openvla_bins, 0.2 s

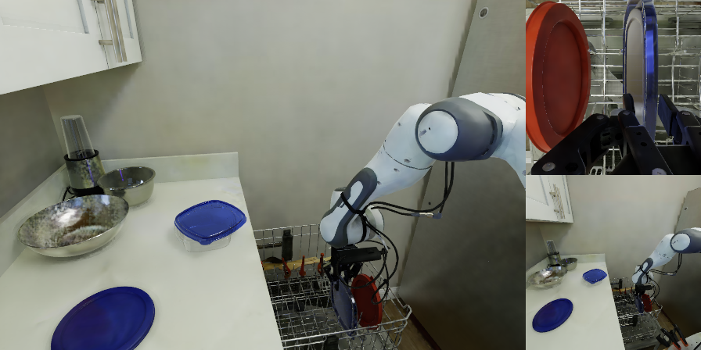R 264 374 958, 4 96 27, -98 8 -17, 30. Camera 517, 0 -91 -42

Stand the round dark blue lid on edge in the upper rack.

123 98 110 128 126 131 98
